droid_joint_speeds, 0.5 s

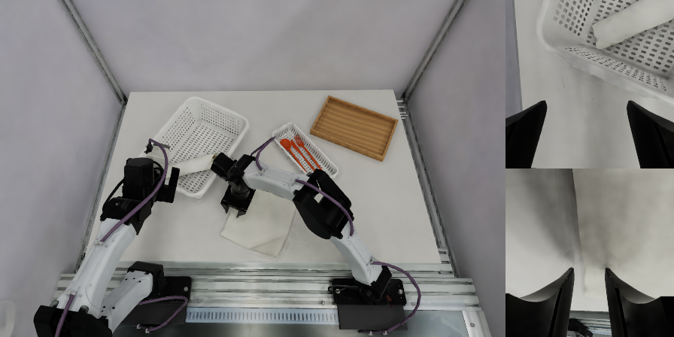R joints 53 132 103 -53 -2 74, 247 92 20, 6 14 -99, -35 -92 -15, 32. L joints -8 53 40 -29 -15 11, 273 318 167, 75 14 -64, -7 -95 -30, 85. Camera -129 -3 983, 48 3 -87, 2 -100 -3

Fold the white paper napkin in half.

[0.00, 0.04, -0.03, 0.06, 0.00, 0.00, 0.63, 0.00, 0.00, 0.00, 0.00, 0.00, 0.00, 0.00]
